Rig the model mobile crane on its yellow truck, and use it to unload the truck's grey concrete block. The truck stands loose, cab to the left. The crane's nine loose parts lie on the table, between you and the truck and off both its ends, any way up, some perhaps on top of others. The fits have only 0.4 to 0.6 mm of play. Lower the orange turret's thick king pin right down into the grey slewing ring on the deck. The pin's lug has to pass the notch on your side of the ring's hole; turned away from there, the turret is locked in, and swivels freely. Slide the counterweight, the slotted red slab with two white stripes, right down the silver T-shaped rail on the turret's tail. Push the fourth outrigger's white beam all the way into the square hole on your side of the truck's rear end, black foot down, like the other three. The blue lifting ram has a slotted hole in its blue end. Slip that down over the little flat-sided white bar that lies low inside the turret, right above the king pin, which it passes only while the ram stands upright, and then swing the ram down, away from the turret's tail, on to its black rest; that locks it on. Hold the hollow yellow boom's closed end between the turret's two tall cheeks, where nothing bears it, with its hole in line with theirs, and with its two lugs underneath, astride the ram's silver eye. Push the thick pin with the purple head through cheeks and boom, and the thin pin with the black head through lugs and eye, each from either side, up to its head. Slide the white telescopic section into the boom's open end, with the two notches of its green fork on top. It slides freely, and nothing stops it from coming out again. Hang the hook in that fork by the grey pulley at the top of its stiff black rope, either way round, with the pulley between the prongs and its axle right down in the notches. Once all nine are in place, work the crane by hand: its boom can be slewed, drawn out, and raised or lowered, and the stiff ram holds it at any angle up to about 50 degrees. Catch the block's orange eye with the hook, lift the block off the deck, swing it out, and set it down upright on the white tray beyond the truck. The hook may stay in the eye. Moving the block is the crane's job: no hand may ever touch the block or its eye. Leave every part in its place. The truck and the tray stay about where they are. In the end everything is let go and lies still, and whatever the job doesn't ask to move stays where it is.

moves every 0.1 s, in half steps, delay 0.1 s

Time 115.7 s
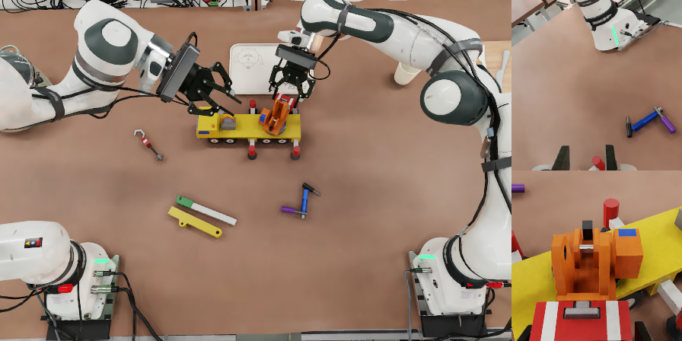C569 R523737394468568434410499543074e612654347 L490674352579554471446537424039e386586274

R522450539 L530564461499492527500
R521434545 L544596442499486540500
R517430545 L554618427500482547500
R505450534 L562630417500480552500
R497474523 L565636416500478552500
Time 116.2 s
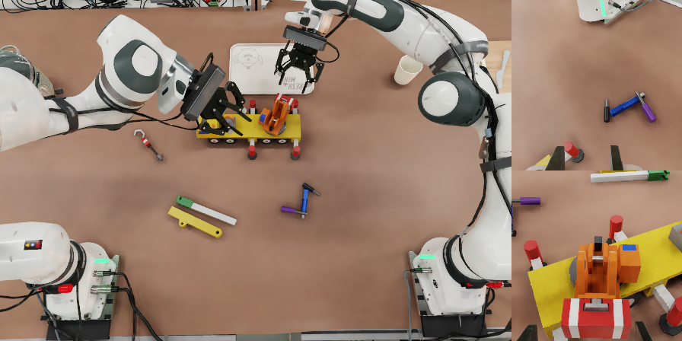C569 R528722401469567433409498541074e610656347 L497689342565572476445522419039e389587275

R491500513500504496500e467550494 L565638419501476550500
R490516506500506496500e478538495 L566632426499476545500
R490520502497506496500e486528497 L558598447497482528500
R495516502497506496500e490520497 L557592451495484522500
R495514502497506496500 L546574465497488514500
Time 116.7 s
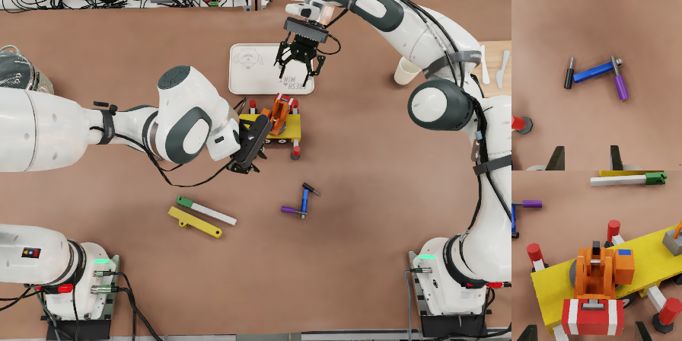C569 R528721402469568433409498540074e607660347 L505710328541590486452508412039e393589283

R494510503499506497500 L554580458498484521500
R490508502 L550566461499488515500
R490506502e490516497 L562584447501484523500
R491504500e490514497 L571602434504480531500
R496502500e492514498 L573610430505478534500
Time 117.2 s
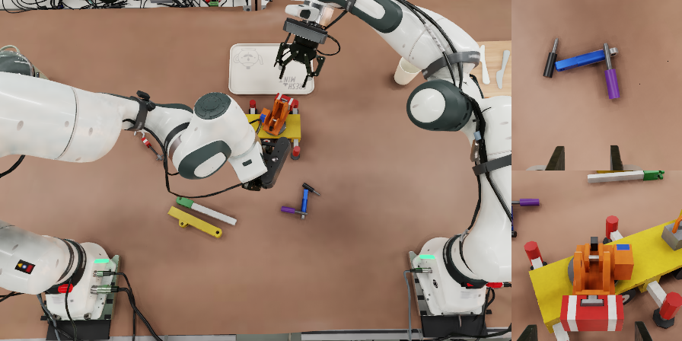C569 R528722402469568434409500542074e607661347 L510723321526596493462503408039e401594293

Re494512499 L572610427504480531500
Re494512499 L559590445501486523500
Re494512499 L543570466501490516500
Re494512499 L527546487499496511500
Re494512499 L517528498
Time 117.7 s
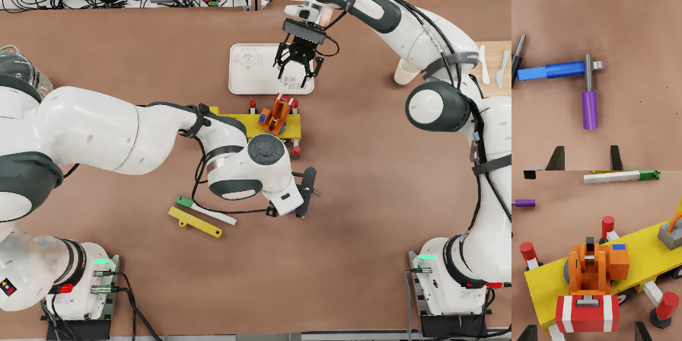C569 R527722403468568434410499543074e607661346 L519737311512599496472500404039e415602296

Re494512499 L512518499
R502498496e494512499 L509514496
R502498496e494512499 L507516490
R504498497e494512499 L507516488
R507498499e494512499 L508516489
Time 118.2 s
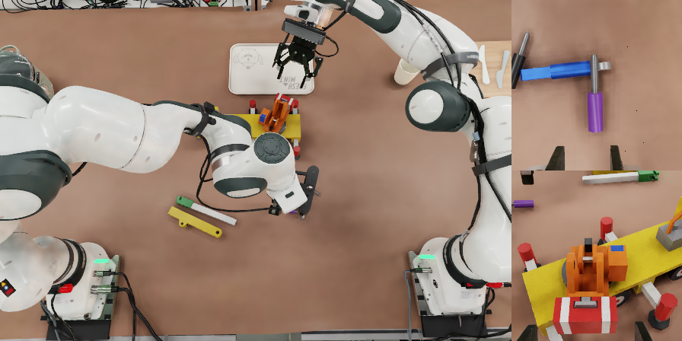C569 R526722402467568434410499543074e607661346 L519737312511599497472500404039e417603297

R509498500e494512499 L507514490
R509498500e494512499 L506508497
R506498501e492514498 L504504500
Re490518497
Re488520498 L499496502
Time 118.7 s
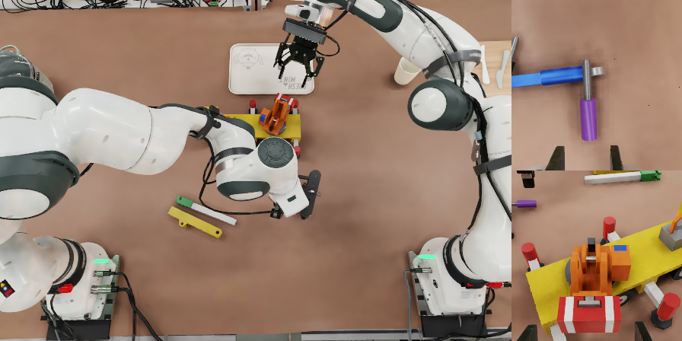C569 R528722403468568434410499543074e608660347 L520740311510599496471499404039e418605297

Re488522498 L497496501
Re488522498 L497496501
Re488522498 L496496500
Re488522498 L496496500
Re488522498 L496496500
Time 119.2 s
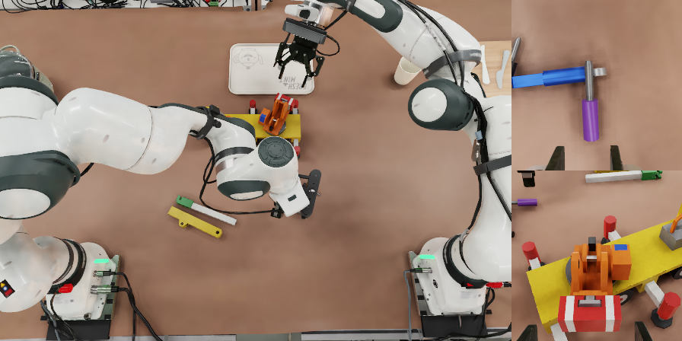C569 R528722402469568434409500543074e608660347 L520739311510599496471499404039e419605298

Re488522498 L496496500
Re488522498 L496496498
Re488522498 L501504498
Re488522498 L504512497501498498500
Re488522498 L512534495
Re488522498 L522554493501496498500
R496500500e488520498 L524568493
R494500499e488520498 L527574492
R496500500e488520498 L528568494
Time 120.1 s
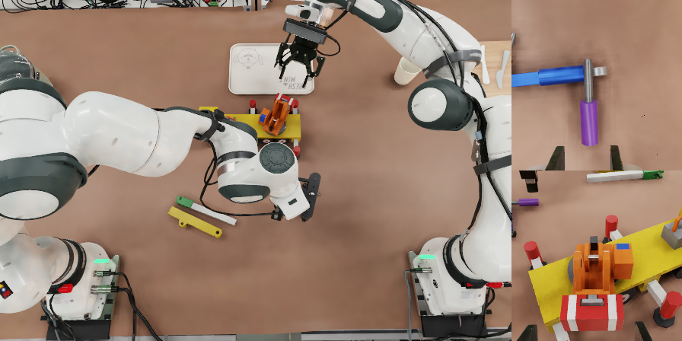C569 R528722402469568434410500543074e608660347 L521745310509600498473500404039e421607298

R496500500e488520498 L526560498
Re488520496 L525546500
Re488520496 L522536501
Re490520497 L520524501
Re490520497 L518516500
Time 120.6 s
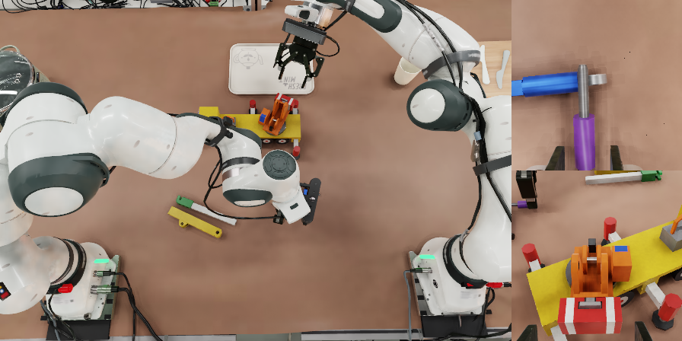C569 R527722402468568434410500543074e607660347 L522753310509600497473500404039e426612300

Re490520497 L516512499
Re490520497 L514510499
Re490520497 L512512499
Re490520497 L507510499
Re490520497 L504506500
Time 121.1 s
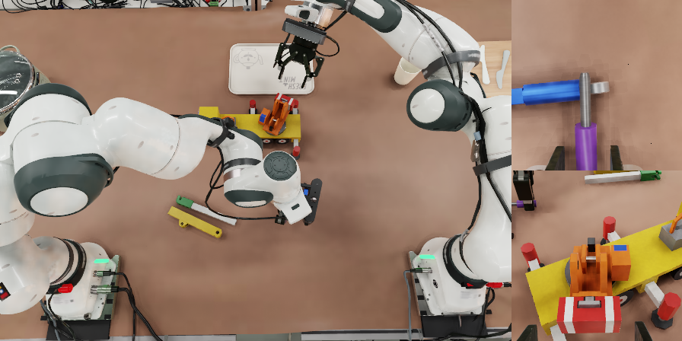C569 R527722402468568434410500543074e607660347 L524754310511599497473500404039e426613300

Re490520497
R504502500e490520497
R506502501e490520497
R506502501e490520497
R506502501e490520497
R504502500e490520497
R504502500e490520497
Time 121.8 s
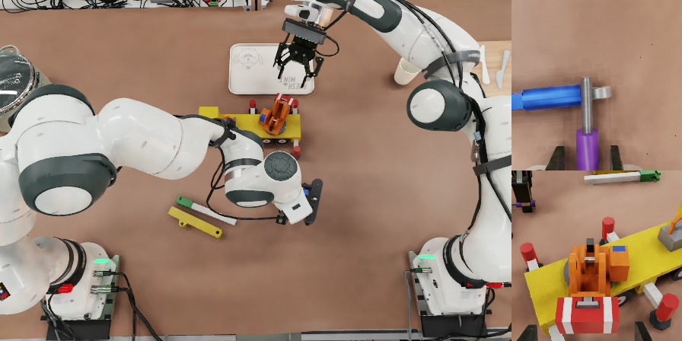C569 R527722403468568434410499543074e607660347 L524754310511599497473500404039e427614301

Re490520497
Re490520497
Re490520497
Re490520497
Re490518497 L498498499500498500462
Re490518497 L497498501500498500462
Re490518497 L498498499500498500463
Re490518497 L498498499500500500480
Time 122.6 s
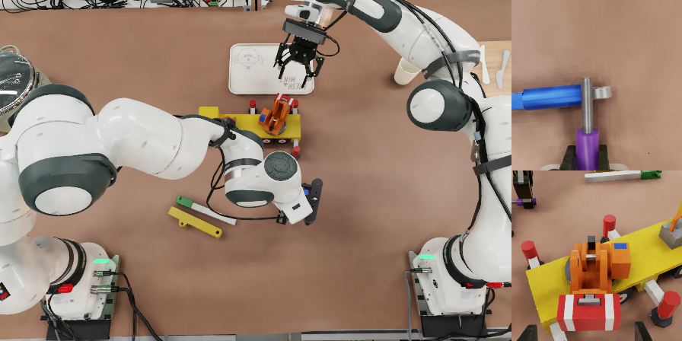C569 R527722403468568434410499543074e607660347 L524754310511599497474500403016e427614301

Re490518497 L498498499500500500485
Re490518497 L497498501500500500485
Re490518497 L497498501500500500485
R499496497e490518497
R497496496e490518497
R497496496e490518497
R497496496e490518497
R497496496e490518497 L496486498
R498496499e490520497 L496476498
Re490520497 L496446498
Re490520497 L493422496
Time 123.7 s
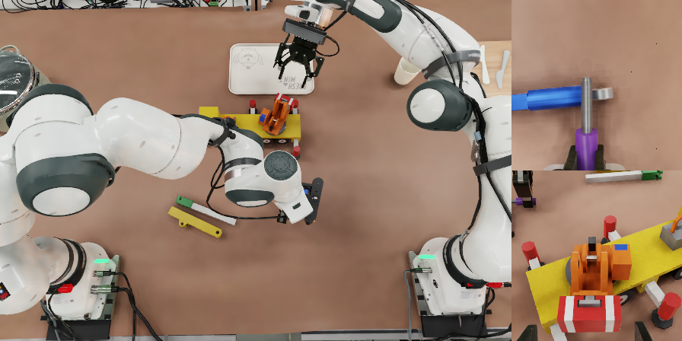C569 R527722402469568434409499542074e607660347 L525752311512599498474501403016e426612300

Re490520497 L491420495
R503502504e490520497 L489430492
R503502504e490520497 L488458489494498503490
R503502504e490520497 L487482486492498502490
Re490520497 L491500484490500502490
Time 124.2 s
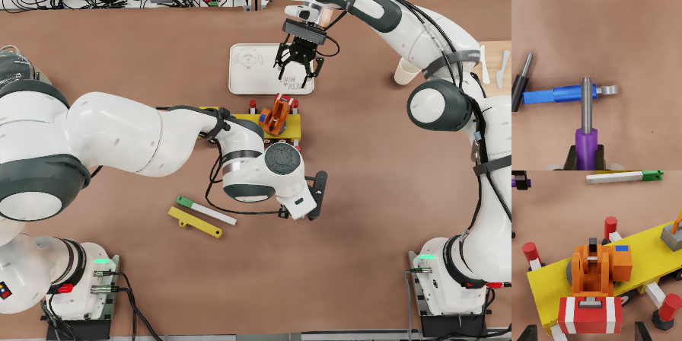C569 R528722402469568434409500542074e607660347 L525740312512599501474504404016e421607297

Re490520497 L492506485490500502490
R496496500e488520496 L497504485490500502490
R496498500e488520496 L500502487491500500490
R496498500e488520496 L501502489493502501490
Re488522498 L501502494
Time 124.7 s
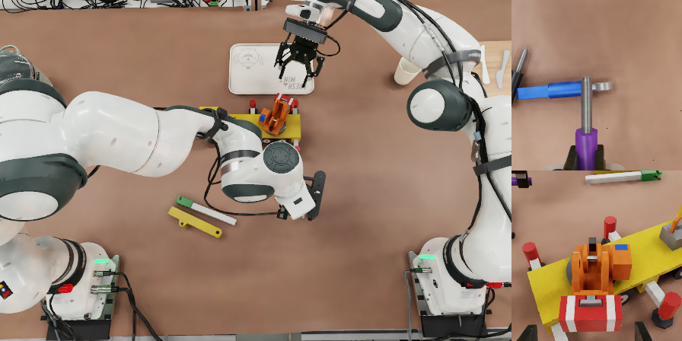C569 R528722403468568434410500543074e608660347 L524740310511599498475501403016e420606297

R496502498e488522498
Re488522498
Re488522498 L503502499
Re490522497 L504502500
Re490522497 L504502500
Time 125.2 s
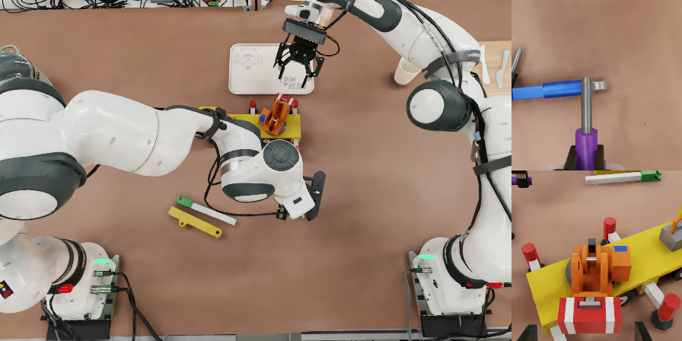C569 R527722402468568434410499543074e607659346 L524740310511599497474500404016e420606298

Re490522497 L504502502
R503504504e490522497 L504502502
R503504504e490522497 L504502502
R503504504e490522497 L504502502
R502504501e490522497 L492504502502502501490
R502504501e490522497 L480504503501506503490
R502504501e490522497 L446506508504514509490
Re490522497 L415506511507522513490
Re488522496 L379506515509530516490
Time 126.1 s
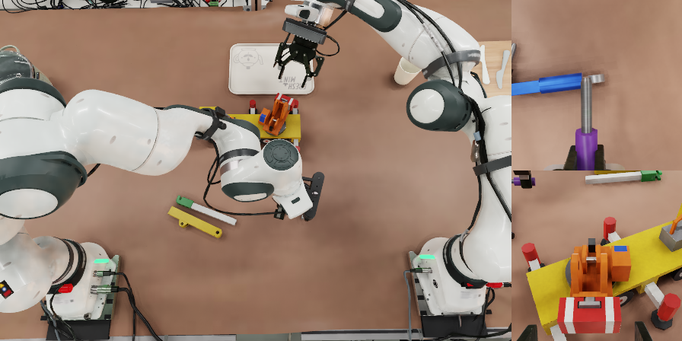C569 R528722402468568434410500543074e607660346 L520742310507600496468498405016e419606298

Re488520496 L352500519513536518490
Re488520496 L371512518512530515490
R492494498e488520496 L399526516514522512490
R492490498e490518497 L437542512512514507490
R496490500e490518497 L467554507511508501490
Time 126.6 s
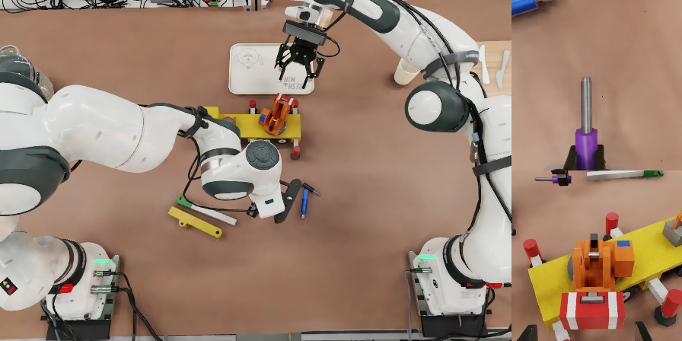C569 R528723402469568434409500542074e607660346 L501747312497600497454496411016e415603299

R497492501e492518498 L485550508510504498490
Re492520498 L494544508508502498490
Re492520498 L499530506508500498490
Re492520498 L501514507508500498490
Re492520498 L502504508511500497490
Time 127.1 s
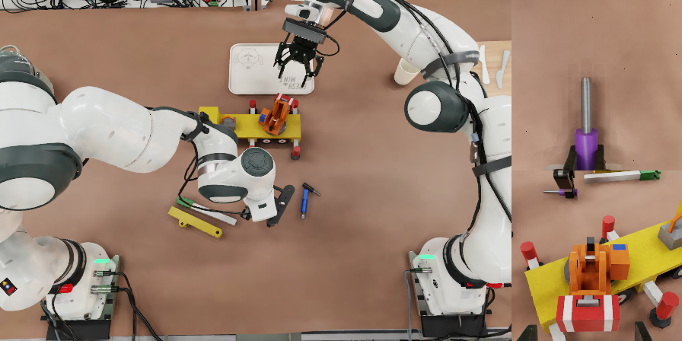C569 R527722403468568434410499543074e607660346 L499755312496600496452495413016e417605301

Re492520498 L503500511511500497490
Re494520499 L503500511511498497490
Re494520499 L502500510511498497490
Re494520499 L501500507508498498490
Re494520499
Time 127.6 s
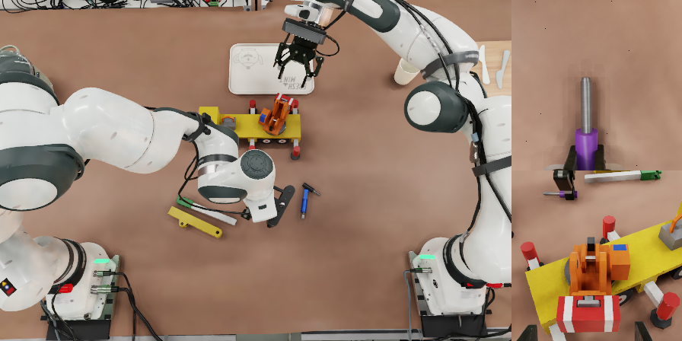C569 R527722402468568434410499543074e607660346 L500755313498600500451499413016e418606300

Re494520499 L496498500
R504504502e494520499 L493498501
R504504502e494520499 L493498501
R504504502e494520499 L493498501
R504504502e494520499 L493498501
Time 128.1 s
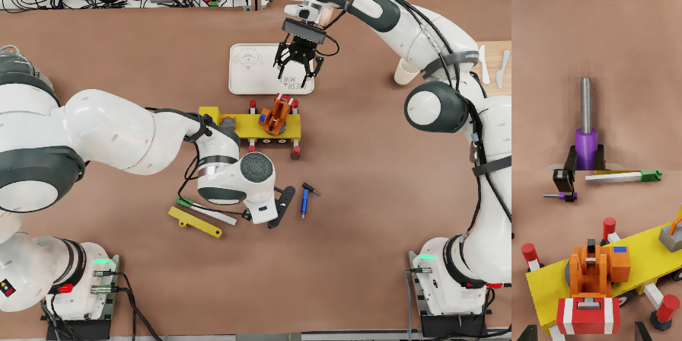C569 R527721402469568434409499542074e607660346 L500755313499600501452500412016e418606300

R502504501e494520499 L493498501
Re494520499 L493498501
Re494520499 L496498500
Re494520499
Re492520498
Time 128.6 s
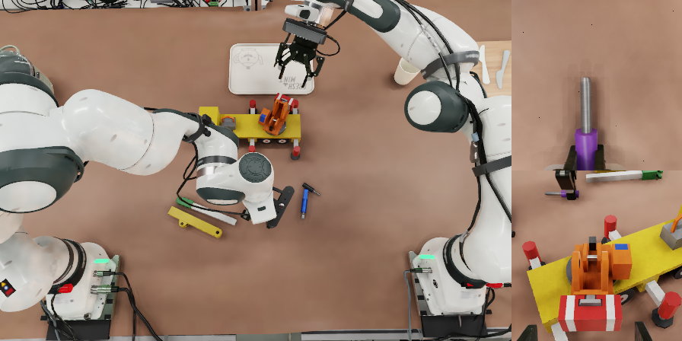C569 R528722403469568434409500542074e607660346 L499755313498600501452500412016e418605300

Re492518498
Re490518497 L500498500500500500514
Re490518497 L500498500500500500512
Re490518497 L500498500500500500512
R496496498e490516497
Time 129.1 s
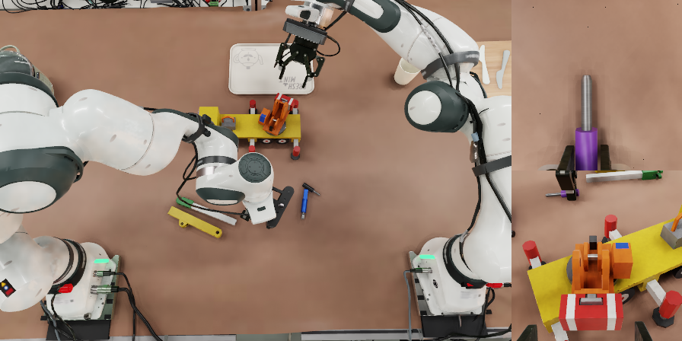C569 R528722403468568434410500543074e607660346 L499755313498600501452500412029e418605300

R495496497e490516497
R496496498e490516497
R497494501e490516497
R501496503e492516498
R501496503e492516498
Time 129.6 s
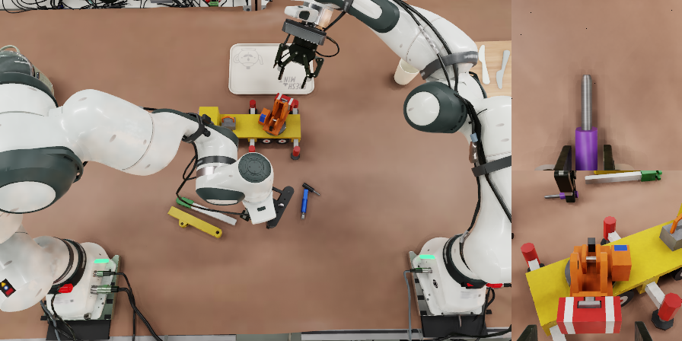C569 R527722402468568434410500543074e607660346 L499755313498600501452500412028e418605300

Re494518499
Re494520499
Re494520499 L500492500
Re494520499 L500484500
Re494520499 L500460500
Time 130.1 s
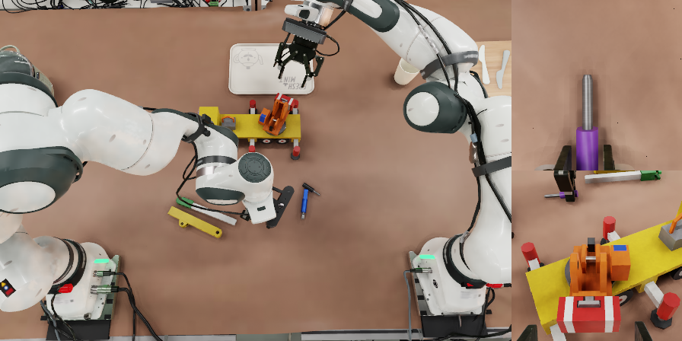C569 R527722403468568434410500543074e606659346 L499754313498600501452500412028e417604299

Re494520499 L498440499
Re494520499 L491424500
Re494520499 L484418501
Re494520499 L481432497
Re494520499 L480450494495502502500
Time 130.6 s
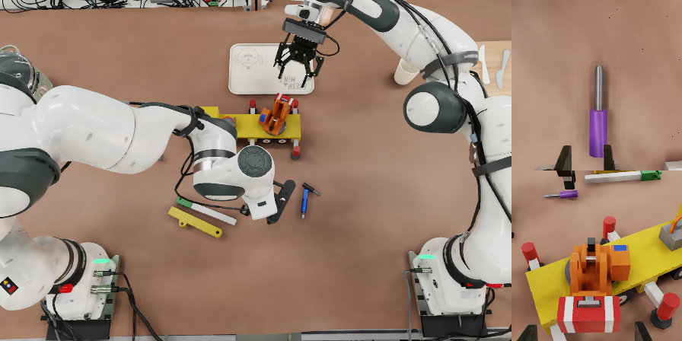C569 R527722403468568434410499543074e606659346 L499742315498600504453503412028e412600296

Re494520499 L487474491493502501500
Re494520499 L494490486491502500500
Re494520499 L499500484491504500500
Re494520499 L502502483491504500500
Re494520499 L506500485491504500500
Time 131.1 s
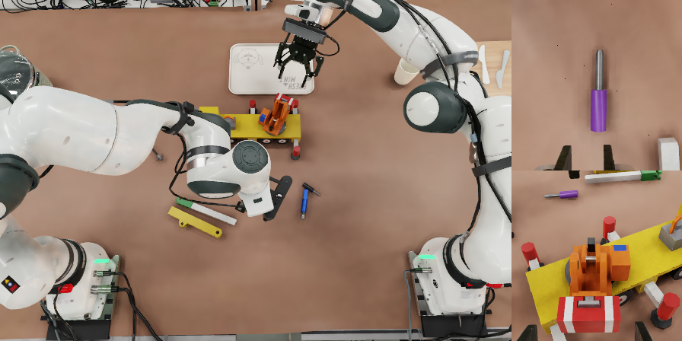C569 R527722403468568434410499543074e606659346 L496739316497600505453503412028e408597293

Re494520499 L506500485491504500500
Re494520499 L506500489492502498500
Re494520499 L506500494494502499500
Re494520499 L504500497
Re494520499 L504500500
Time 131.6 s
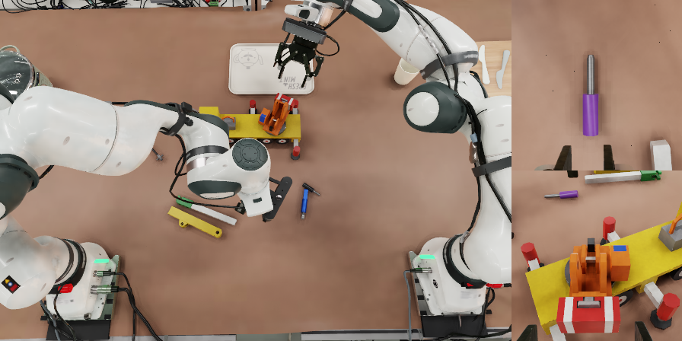C569 R527722402468568434410499543074e606659346 L496739314498600501452500412028e408597293

Re494520499 L504500500
Re494520499 L504500500
Re494520499 L504500500
Re494520499
Re494520499
Re494520499
Re494520499
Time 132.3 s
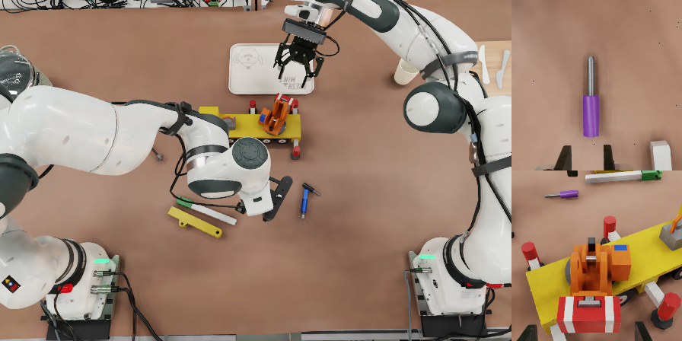C569 R527722402469568434410500543074e606660346 L497739314498600501452500412028e408597293

Re494520499
Re496520500
Re494520499
Re494520499
Re494520499
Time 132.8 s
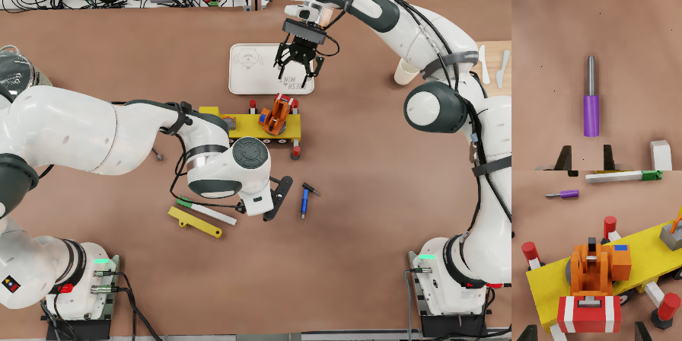C569 R527722403469568434410499543074e607659346 L497739314498600501452500412028e408597293

Re492520498
Re492520498
R499490493500504496464e513462500 L494496506500498500500
R500480487500508491464e526426498 L488490514500496500500
R502462471503518481465 L471472534500490500500
R506454463503520477483 L472472532501490498500
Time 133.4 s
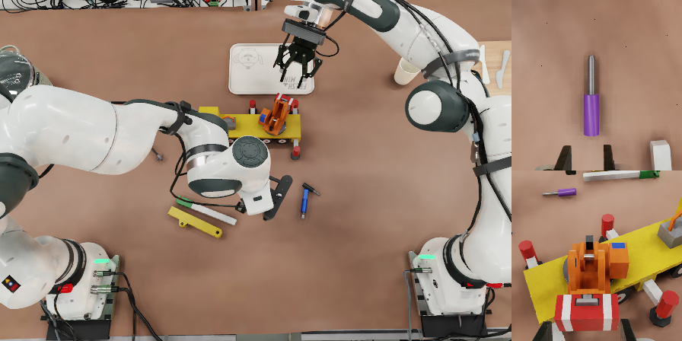C569 R526722403468569436411500545038e608654345 L496738315498600500454498411028e407597293

R514430439506530467500 L457456547503488499500
R522424412508544455500 L434434565504482500500
R530440414508542459500 L439440551504486500500
R542444391511554449500 L420424566507480499500
R549456377517570443500 L406416575507476499500
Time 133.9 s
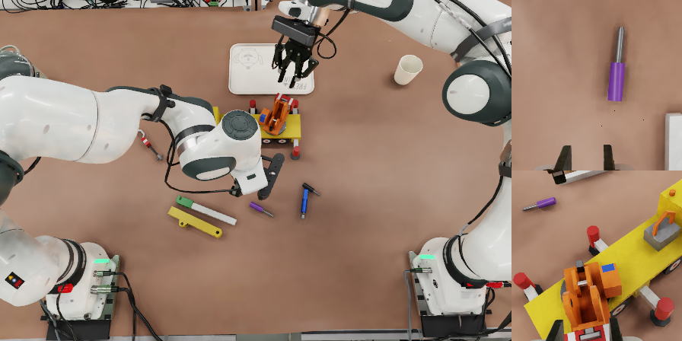C569 R523711394470579446424514563038e614627336 L490731326498600498463497407028e401594291

R552462367521586439500 L390406589507472499500
R556468355526596442500 L380398602507470499500
R559472355532600444500 L376394606507468499500
R561480356534604452500 L377396605507466499500
R561484363537606461500 L381398600506466501500
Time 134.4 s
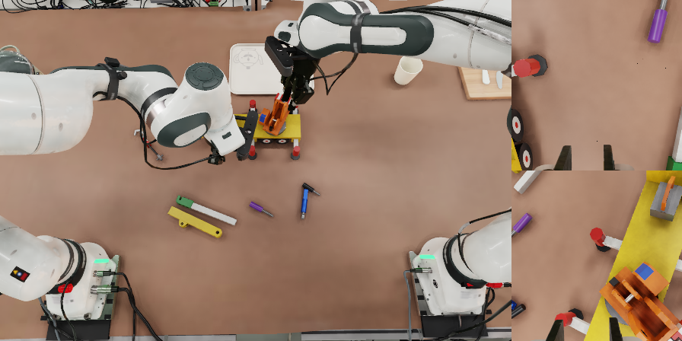C569 R524705369479594472475522594038e617600309 L473714346499600498481498402028e391588283

R561494372539608469500 L386402596506466501500
R560498382541604474500 L392402597504468500500
R552498419533578484500 L426428567504478500500
R546502425534574491500 L438438558503480499500
R539500455526556498500 L464462530503486499500
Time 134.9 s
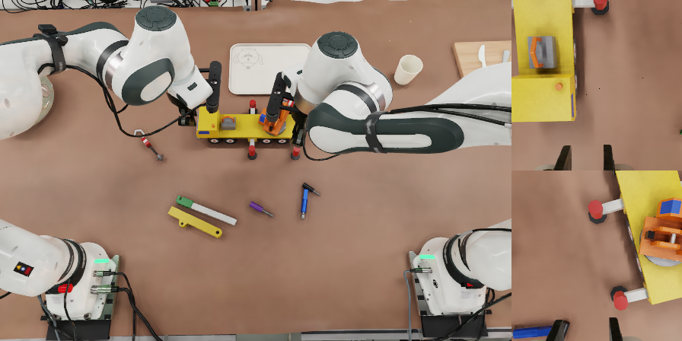C569 R528706346489599502533502594038e621588282 L456699362499600499499499400028e385586278

R534504448528562499500 L458458537503486499500
R530500460525552500500 L465468527503488499500
R526504446530562502500 L465468524503488499500
R526500455527552505500 L474476515503492499500
R528506447532560508500 L472474515503492499500
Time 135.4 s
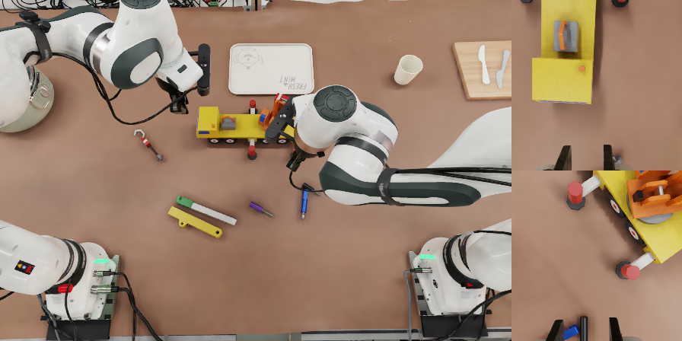C569 R529710334494598518562490578038e623587270 L452695367500600498504498400028e384586278

R531502462530552507500 L477478510504494500500
R532510456536558510500 L478480507504496502500
R530508468533550511500 L482484504
R530516461535558514500 L483486502
R529512475534550513500 L483488502
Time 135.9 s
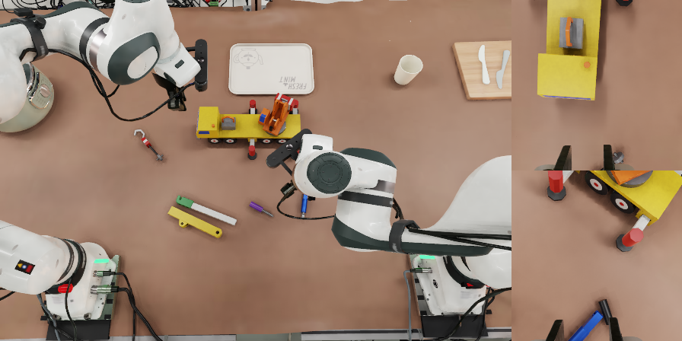C569 R531715321499594534584482552038e623588260 L451694368500600498505498400028e383586278

R527524467538556518500 L483488502
R525522479536548517500e489520422 L483488502
R524536467541556522500e475532405 L486492501
R524530481535546519500 L489496499
R521548477541550522500 L492502498
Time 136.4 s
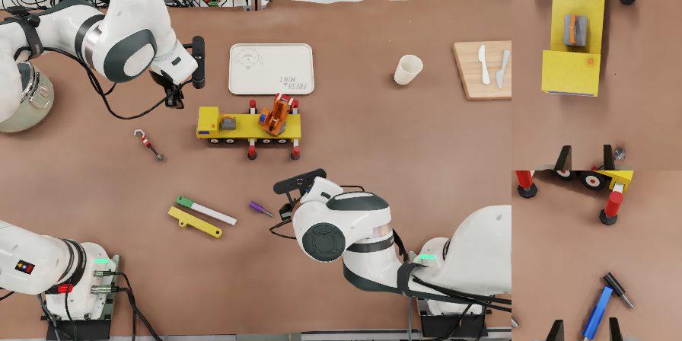C569 R533723307503588548597485521038e619591249 L450692369500600499507499400028e383586276

R522538498536540517500 L495506497
R520562488545548522500 L498506499
R514574491544544523500 L499504502
R509586491541542524500 L501502503
R502570508537532520500 L502500505
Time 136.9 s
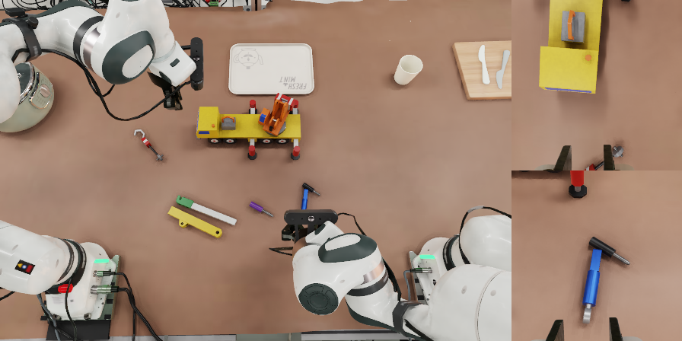C569 R537738296508579560600495494038e612599235 L449693368500600499507499400028e383586276

R494550524530522516500 L502500505
R487522534523514512500 L502500505
R484504535515510510500 L503500504
R486494531509508509500
R488492527504508509500
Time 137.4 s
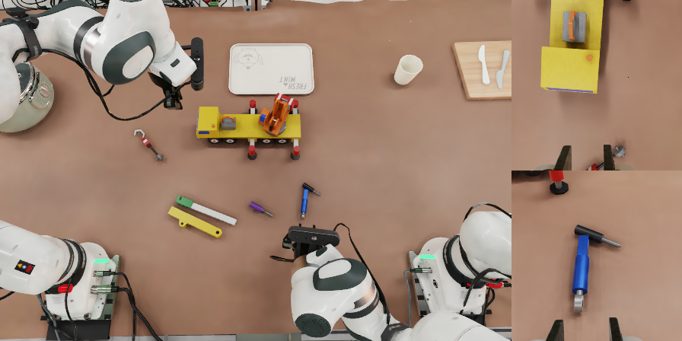C569 R537745296509572569599499487038e606610222 L449693368499600500506500400028e383586276

R491494525504508509500
R492494523503506506500
R493494517504502505500
R494496511
R498498504
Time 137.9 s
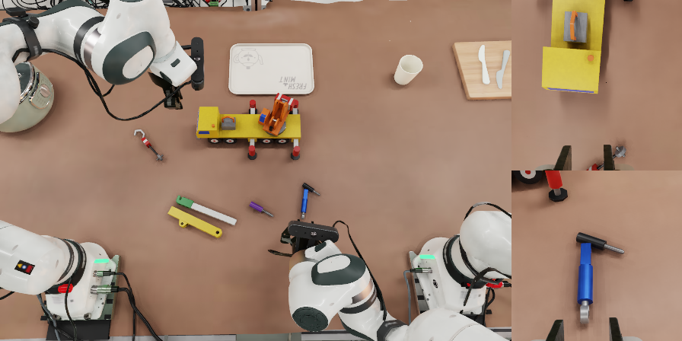C569 R536744299509572569599503484038e606611221 L449692368499600500506500400028e383586276

hold
hold
R503498495
R503498495
R503498495
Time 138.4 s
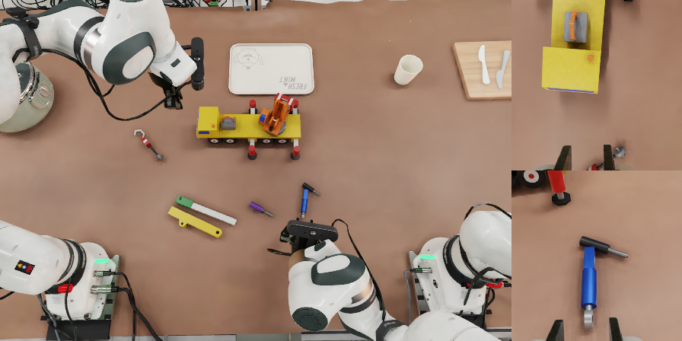C569 R536744299509571570599503484038e606612220 L449693368499600500507500400028e383586276

R504498497
R504498500
R506500501
R506500501
R506500501
R506502501
R507504508
R505508516
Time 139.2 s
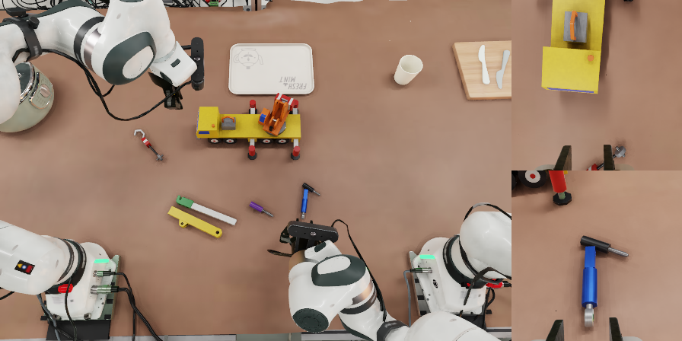C569 R536744299509571570599503484038e606612220 L449693368499600500507500400028e383586276

R504516536
R501526555
R499536563
R499542561
R498544551500494496500
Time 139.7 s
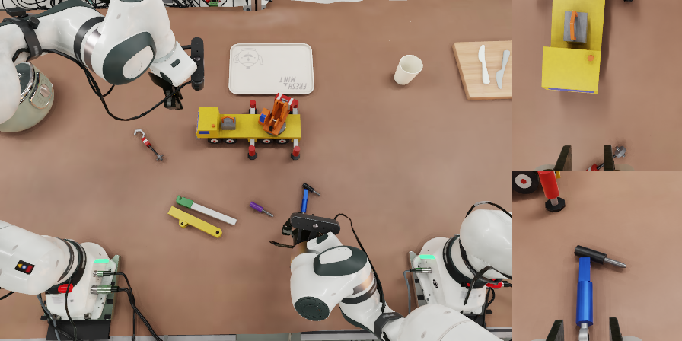C569 R538747306510571570598505482038e602614220 L449693368499600500507500400028e383586276

R496542541500494496500
R494536528500494496500
R491530520499494497500
R490522511499494497500
R488516505497494496500
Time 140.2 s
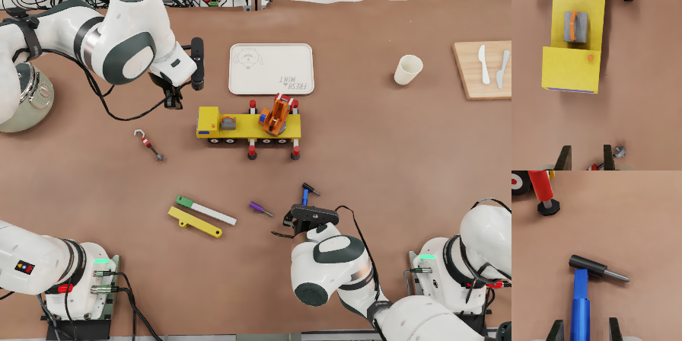C569 R539751312510570571598504482038e597618220 L449693368499600500507500400028e383586276

R487514502496494498500
R487512502496496498500
R487512502496496498500
R489512503
R489510503
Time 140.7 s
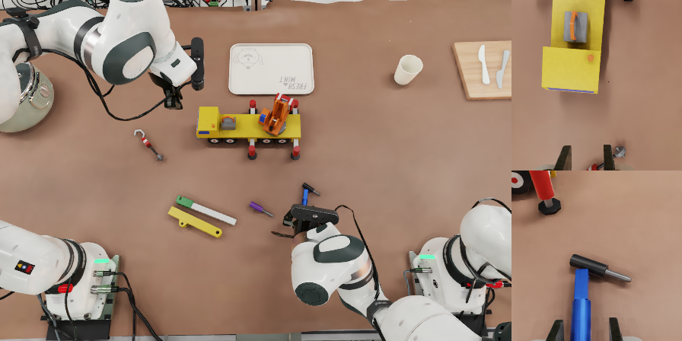C569 R539752312509570570599504483038e596619220 L449693368499600500507500400028e383586276

R490508502
R493504501
R496500500
hold
hold
